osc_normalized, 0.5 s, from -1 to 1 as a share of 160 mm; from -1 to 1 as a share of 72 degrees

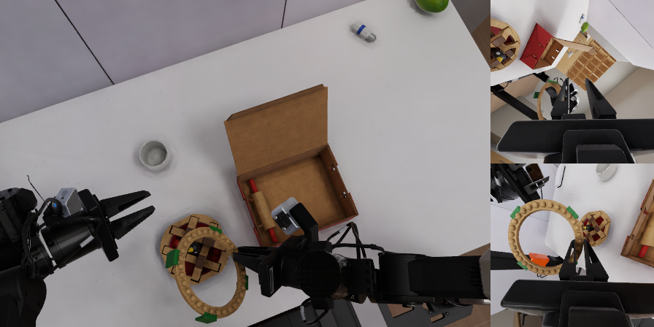R 200 47 162, 50 71 -51, 23 -67 -71, 15. L 323 157 214, 17 -93 -31, 62 -14 77, 28. Camera 171 51 843, 24 -9 -97, -36 -93 0

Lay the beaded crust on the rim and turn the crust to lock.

[-0.007, 0.137, -0.014, -0.418, -0.143, 0.280, 1.00, -0.062, 0.048, -0.112, 0.203, -0.429, -0.208, 0.41]
